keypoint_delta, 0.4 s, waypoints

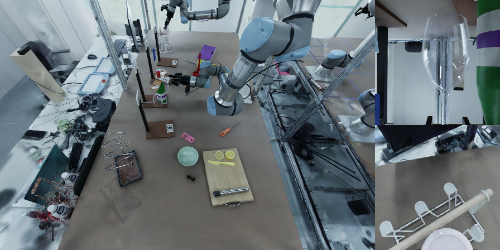R -215 775 1876, -38 93 2, 20 6 98, 62. L -128 803 1052, -98 0 21, -21 0 -98, 39. Camera 996, 2 80 59, 100 -2 0

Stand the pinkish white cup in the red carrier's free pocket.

R501409501507501540491497461 L500500500499500496501500504
